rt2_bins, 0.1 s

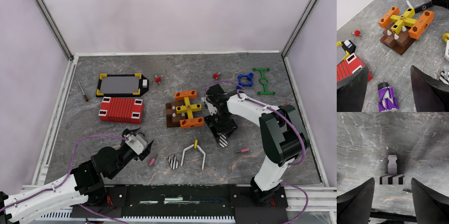R 242 -191 33, 3 1 -100, 41 -91 0, 52. L 185 117 175, 78 -62 -11, -62 -71 -32, 59. Camera -172 6 956, 50 3 -86, 1 -100 -3

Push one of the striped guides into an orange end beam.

0 128 128 128 128 128 128 98 128 128 128 128 128 128 74
